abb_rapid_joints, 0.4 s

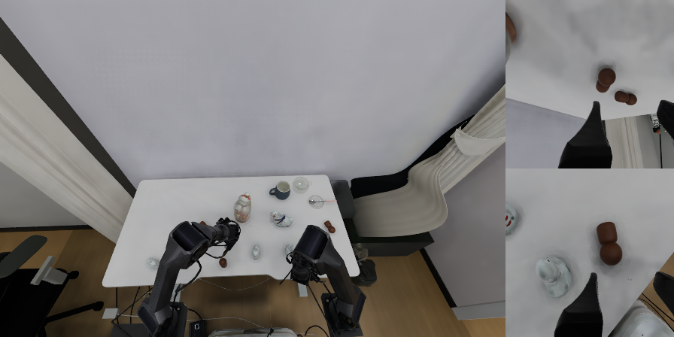R joints 51 123 -18 77 -31 28, 182 -248 68, 36 -34 -87, -75 -66 -6, 65. L joints -40 127 -61 58 47 37, 339 178 107, 38 47 -80, -79 61 -2, 66. Camera -54 11 1057, 63 -3 -78, -5 -100 1
T_ROB_R: MoveAbsJ [50.8,123.1,-18.5,77.1,-31.1,28.0], vmax, fine, tool0;
T_ROB_R: g_MoveTo 65.2;
T_ROB_L: MoveAbsJ [-40.0,127.2,-60.8,58.4,47.1,37.3], vmax, fine, tool0;
T_ROB_L: g_MoveTo 65.7;

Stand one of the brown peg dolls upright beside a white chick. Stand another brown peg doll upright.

T_ROB_R: MoveAbsJ [60.5,129.5,-20.3,84.4,-38.2,26.9], vmax, fine, tool0;
T_ROB_R: g_MoveTo 65.8;
T_ROB_L: MoveAbsJ [-36.1,130.9,-60.9,65.7,42.5,37.2], vmax, fine, tool0;
T_ROB_L: g_MoveTo 66.3;
